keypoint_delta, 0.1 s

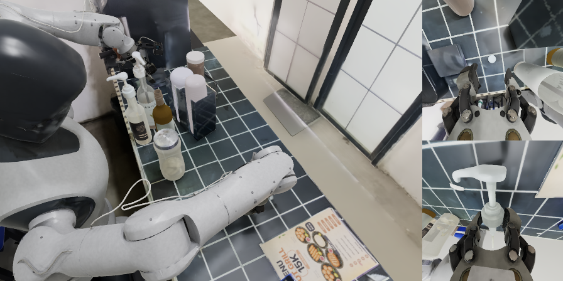R 115 762 363, -15 98 12, 36 16 -92, 47. L -272 695 951, 42 90 10, 23 -1 -97, 54. Camera 852, -1 77 64, 100 1 0

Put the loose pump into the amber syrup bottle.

R473456504523501487495491571 L500500500501500495499501504
